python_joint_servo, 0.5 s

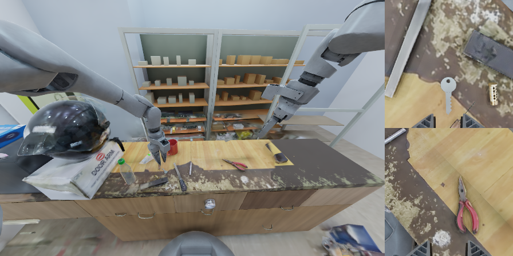R joints 94 -72 -126 -115 55 -77 57, 472 -300 334, 17 20 -97, 76 -64 0, 32. L joints -70 29 153 -91 -29 -8 -47, 520 216 82, -1 0 -100, -73 68 0, 23. Base. Camera 49 27 636, 84 -1 -54, -1 -100 0
right.servo_j([1.638, -1.255, -2.207, -2.000, 0.963, -1.345, 0.994])
right.gripper.move(0.032)
left.servo_j([-1.227, 0.504, 2.679, -1.591, -0.501, -0.134, -0.826])
left.gripper.move(0.023)
base.move(0.000, 0.000, 0.000)

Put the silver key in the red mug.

right.gripper.move(0.033)
left.servo_j([-1.175, 0.489, 2.679, -1.574, -0.489, -0.118, -0.791])
left.gripper.move(0.025)
